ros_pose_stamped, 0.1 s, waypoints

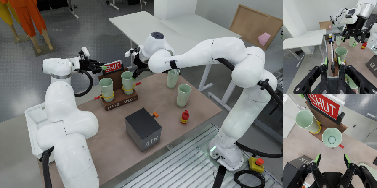R 579 -119 238, 30 18 -94, 50 -87 0, 83. L 719 47 296, -9 -95 -31, -100 10 0, 34. Camera -182 337 982, 59 -38 -72, -54 -84 1
right_pose: {position: {x: 0.5790, y: -0.1185, z: 0.2382}, orientation: {x: -0.951, y: -0.253, z: -0.173, w: 0.047}}
right_gripper: {position: 0.0834}
left_pose: {position: {x: 0.7191, y: 0.0474, z: 0.2957}, orientation: {x: 0.544, y: -0.599, z: 0.394, w: 0.436}}
left_gripper: {position: 0.0342}

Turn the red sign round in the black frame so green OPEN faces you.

right_pose: {position: {x: 0.5794, y: -0.1186, z: 0.2378}, orientation: {x: -0.952, y: -0.246, z: -0.174, w: 0.046}}
left_pose: {position: {x: 0.7197, y: 0.0412, z: 0.2926}, orientation: {x: 0.550, y: -0.595, z: 0.395, w: 0.434}}
left_gripper: {position: 0.0340}
